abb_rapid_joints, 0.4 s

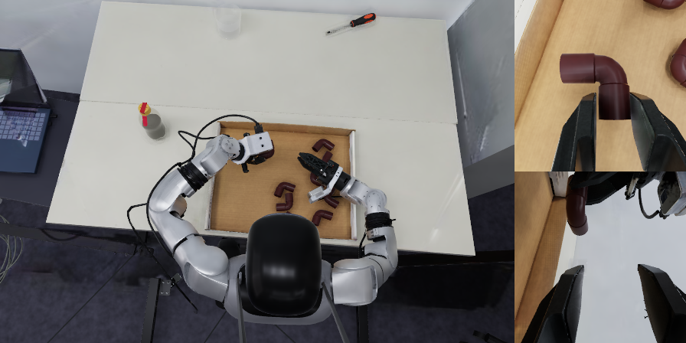R joints -23 -35 11 20 -72 -53 -24, 319 -64 112, 50 87 2, -12 4 99, 38. L joints -66 51 -54 0 -38 44 -41, 331 43 81, 22 -61 -76, -96 -27 -6, 22. Camera -24 53 1003, 32 0 -95, 5 -100 2
T_ROB_R: MoveAbsJ [-23.5,-35.2,10.9,20.0,-71.9,-53.3,-23.8], vmax, fine, tool0;
T_ROB_R: g_MoveTo 37.6;
T_ROB_L: MoveAbsJ [-65.9,51.0,-54.4,0.3,-38.0,43.6,-40.8], vmax, fine, tool0;
T_ROB_L: g_MoveTo 22.3;

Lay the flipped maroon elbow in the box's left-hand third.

T_ROB_R: MoveAbsJ [-19.4,-40.1,6.0,17.8,-68.5,-51.6,-21.5], vmax, fine, tool0;
T_ROB_R: g_MoveTo 37.8;
T_ROB_L: MoveAbsJ [-60.7,42.7,-52.0,25.5,-37.8,38.9,-34.3], vmax, fine, tool0;
T_ROB_L: g_MoveTo 9.9;
